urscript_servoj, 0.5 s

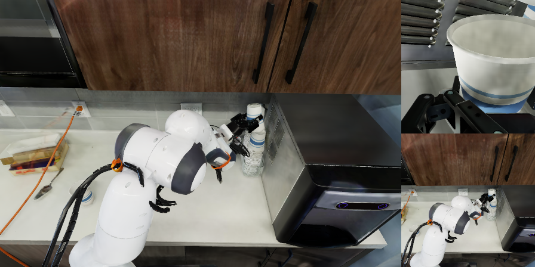R joints -39 27 11 -112 -153 107 136, 643 -482 390, 51 -81 29, 85 42 -32, 74. Camera -150 -208 1004, 73 -2 -68, -1 -100 2
servoj([-0.6834, 0.4662, 0.1932, -1.9480, -2.6741, 1.8707, 2.3782])
rq_move(44)

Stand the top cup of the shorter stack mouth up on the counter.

servoj([-0.6416, 0.4064, 0.1470, -1.9957, -2.6735, 1.8515, 2.3849])
rq_move(46)
